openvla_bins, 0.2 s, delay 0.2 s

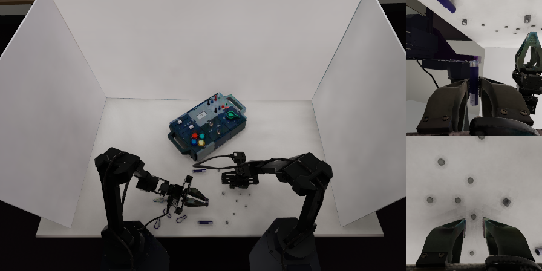R 142 222 1085, -10 52 85, -99 -4 -10, 22. L 7 257 962, 93 35 8, 25 -79 55, 12. Camera 1078, -2 -51 -86

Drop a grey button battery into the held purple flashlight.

128 128 128 128 128 128 82 128 129 131 128 129 128 0
